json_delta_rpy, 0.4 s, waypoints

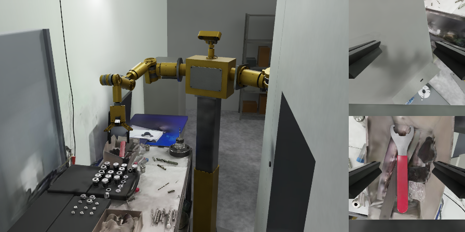R 677 -260 103, 23 15 -96, 54 -84 -1, 91. L 201 544 423, 76 -3 -64, -37 -84 -40, 91. Camera 1944 778 865, -83 -44 -34, -47 88 0

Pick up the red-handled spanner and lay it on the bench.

{"right": {"position": {"x": 2.1, "y": 7.4, "z": 2.8}, "rotation": {"roll": -0.6, "pitch": -0.5, "yaw": 0.8}}, "left": {"position": {"x": 0.0, "y": -0.2, "z": 0.2}, "rotation": {"roll": 0.1, "pitch": 0.0, "yaw": 0.0}}}
